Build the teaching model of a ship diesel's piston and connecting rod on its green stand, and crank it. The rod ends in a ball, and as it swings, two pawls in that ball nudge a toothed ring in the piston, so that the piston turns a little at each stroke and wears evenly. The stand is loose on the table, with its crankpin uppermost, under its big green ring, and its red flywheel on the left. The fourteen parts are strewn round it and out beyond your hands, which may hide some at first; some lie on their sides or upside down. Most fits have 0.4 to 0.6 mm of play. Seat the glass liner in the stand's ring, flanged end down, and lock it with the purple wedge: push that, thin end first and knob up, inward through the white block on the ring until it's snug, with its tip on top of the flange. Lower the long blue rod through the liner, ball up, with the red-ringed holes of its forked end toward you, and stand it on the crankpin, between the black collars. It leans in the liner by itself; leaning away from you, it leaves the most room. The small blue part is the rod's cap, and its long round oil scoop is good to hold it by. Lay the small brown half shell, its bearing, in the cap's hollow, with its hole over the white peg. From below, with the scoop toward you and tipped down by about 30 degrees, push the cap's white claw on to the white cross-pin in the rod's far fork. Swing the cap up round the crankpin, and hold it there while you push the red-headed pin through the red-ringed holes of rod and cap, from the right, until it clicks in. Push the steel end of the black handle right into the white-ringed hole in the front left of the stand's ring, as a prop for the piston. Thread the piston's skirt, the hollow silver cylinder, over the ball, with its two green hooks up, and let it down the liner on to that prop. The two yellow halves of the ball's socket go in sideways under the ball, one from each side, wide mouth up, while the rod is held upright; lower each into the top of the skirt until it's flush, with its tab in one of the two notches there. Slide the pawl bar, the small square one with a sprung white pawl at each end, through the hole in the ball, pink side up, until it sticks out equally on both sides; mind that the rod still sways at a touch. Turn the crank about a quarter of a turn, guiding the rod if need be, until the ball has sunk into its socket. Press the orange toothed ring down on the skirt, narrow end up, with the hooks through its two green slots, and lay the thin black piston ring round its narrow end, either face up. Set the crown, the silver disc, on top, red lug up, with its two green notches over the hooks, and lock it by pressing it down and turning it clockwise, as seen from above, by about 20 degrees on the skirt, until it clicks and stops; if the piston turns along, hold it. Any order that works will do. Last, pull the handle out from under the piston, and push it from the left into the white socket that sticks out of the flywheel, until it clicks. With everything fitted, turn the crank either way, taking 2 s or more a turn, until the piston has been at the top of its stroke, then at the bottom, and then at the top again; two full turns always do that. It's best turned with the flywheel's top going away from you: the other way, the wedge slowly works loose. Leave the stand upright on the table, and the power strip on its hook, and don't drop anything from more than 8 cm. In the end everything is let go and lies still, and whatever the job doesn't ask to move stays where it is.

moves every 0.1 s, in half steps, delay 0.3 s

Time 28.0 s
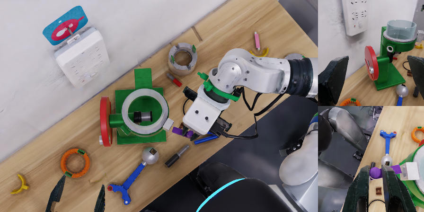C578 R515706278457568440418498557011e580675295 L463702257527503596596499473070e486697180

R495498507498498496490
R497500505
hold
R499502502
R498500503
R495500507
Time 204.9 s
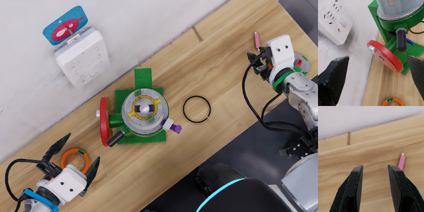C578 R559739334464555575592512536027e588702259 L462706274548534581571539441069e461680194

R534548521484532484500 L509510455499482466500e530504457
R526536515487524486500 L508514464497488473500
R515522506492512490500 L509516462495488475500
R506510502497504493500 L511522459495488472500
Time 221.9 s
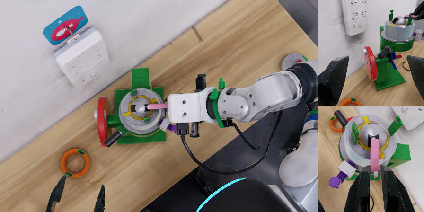C578 R504700292425564515497474596009e576675297 L463702257527503596596499473069e473678177

R503512495496500495491
R503512495495500497491
R503512495496500495491
R503512495496500495491
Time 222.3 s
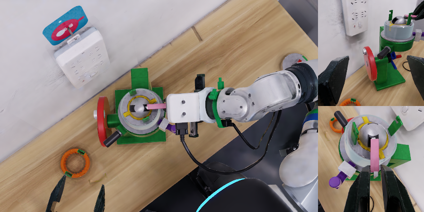C578 R504700292424564515497474596009e576675297 L463702257527503596596499473069e473678177

R511510495496498495491
R515508496493498495491
R515506496495496497491
R511502495
R511498495497496501491
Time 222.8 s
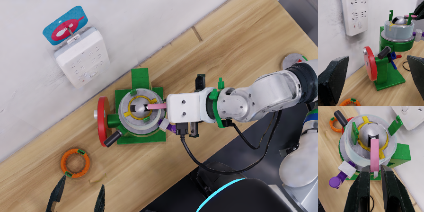C578 R505700292425565515497474597009e576675297 L463702257527503596596499473069e473678177

R511498495
R504496498
hold
hold
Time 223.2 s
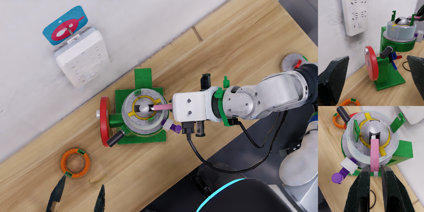C578 R507700292426566512495476597009e579674296 L463702257527503596596499473069e473678177

hold
R503506499499502497491
R503510502499504497491
R503510499
R502508497
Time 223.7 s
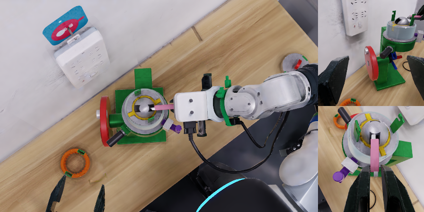C578 R508700292425565512495476597009e580674296 L463702257527503596596499473069e473678177

R499506494
R496504495
R492506494
R491508496
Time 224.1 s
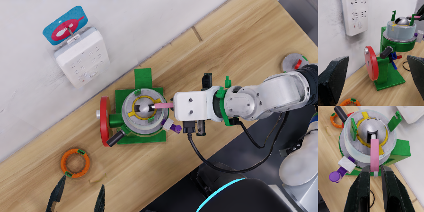C578 R508700293426565514496475597009e579674296 L463702257527503596596499473069e473678177

R492508497
R491508496
R491510496
R492510497495500497491
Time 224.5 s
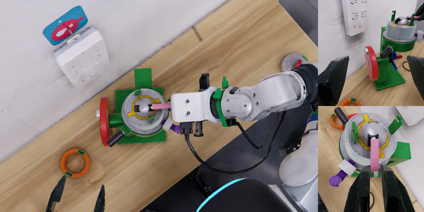C578 R506700293426565514496474597009e578675296 L463702257527503596596499473069e473678177

R497512498496500495491
R501512496496500495491
R502514497496502495491
R505514496495502494491
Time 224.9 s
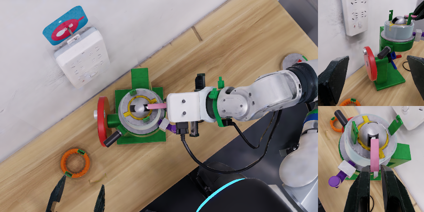C578 R504700293425564514496474597009e576675297 L463702257527503596596499473069e473678177

R505514496495500494491
R505512496496500495491
R505512496496500495491
R503512495496500495491
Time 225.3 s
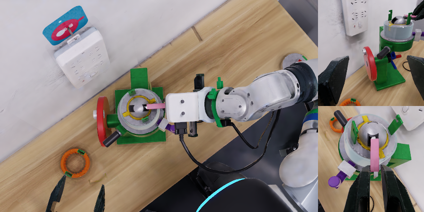C578 R504700293425564515497474597009e575675297 L463702257527503596596499473069e473678177

R508508496
R512504496497498498491
R513504495
R511498495
R509494494498496503491
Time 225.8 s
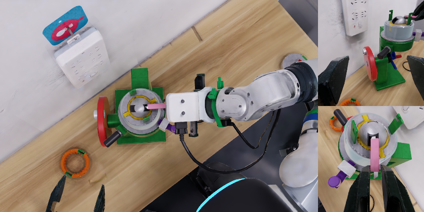C578 R505700293426565514497475597009e576675297 L463702257527503596596499473069e473678177

R508492496
R504494498
R498496499
hold
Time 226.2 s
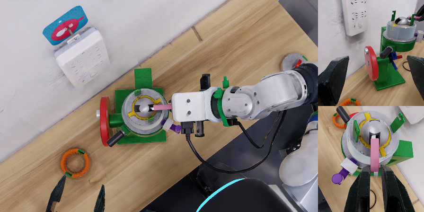C578 R507700292426566512495477597009e578674296 L463702257527503596596499473069e473678177

hold
hold
R503508499499502494491
R504514501500504490491
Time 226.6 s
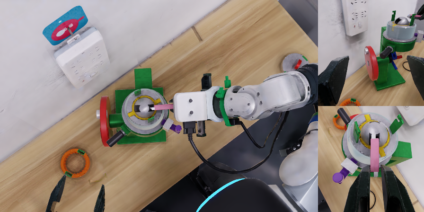C578 R507700292425565512495476597009e579674296 L463702257527503596596499473069e473678177

R506514499498504492491
R506512499497502493491
R501508498
R499508497
R497510498
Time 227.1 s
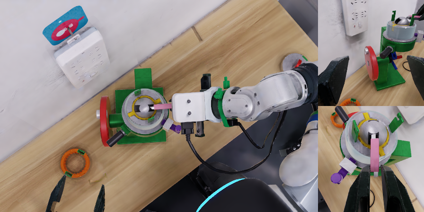C578 R507700292427566514496475597009e578674296 L463702257527503596596499473069e473678177

R496514499
R496514499496500495491
R494514498496500495491
R494512498
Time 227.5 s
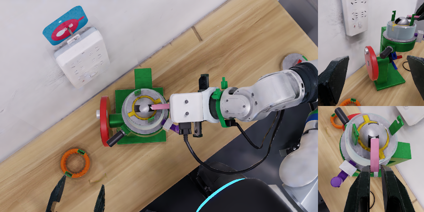C578 R506700292426566514496475597009e577674297 L463702257527503596596499473069e473678177

R491508496
R495508497e492494504
R498506496e498492503
R499506494
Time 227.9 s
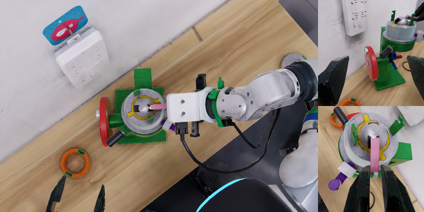C578 R505701293427567514496475597010e575674298 L463702257527503596596499473069e473678177

R495502494
R495500494
R495500494
R495500494
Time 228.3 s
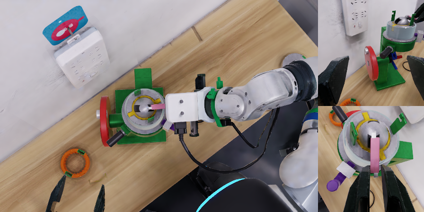C578 R505702293429568515496475597010e575673298 L463702257527503596596499473069e473678177

R495500494
R501498496
R506496495
R508496496
R511496495
R512496496498500499491
R509496497
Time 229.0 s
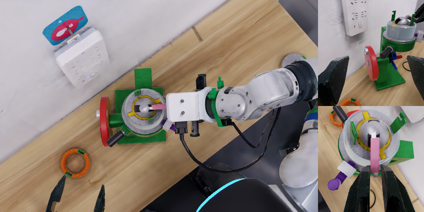C578 R506702293428568514496476597009e576673298 L463702257527503596596499473069e473678177

R505496496
R502498494
R501500496
R501500496
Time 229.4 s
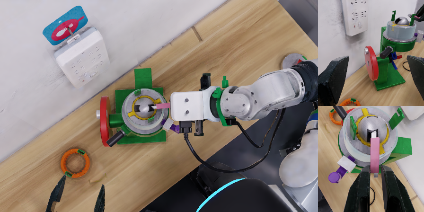C578 R507701293429569515497476597009e578672297 L463702257527503596596499473069e473678177

hold
hold
hold
hold
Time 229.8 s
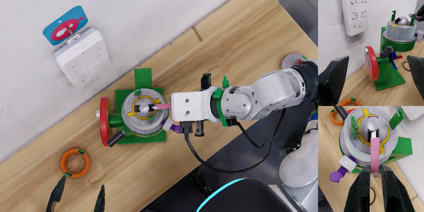C578 R508701293429569514496476597009e578672297 L463702257527503596596499473069e473678177

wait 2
R500502500
R501504498499500497491
R501504498
R502504497
R498504499
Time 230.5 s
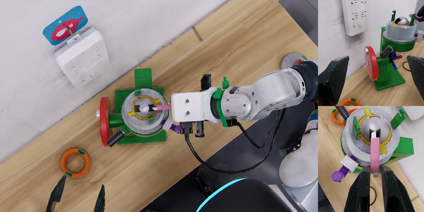C578 R508701292429569514496476597009e578672297 L463702257527503596596499473069e473678177

R496504499
R493506500
R493510500
R490508500
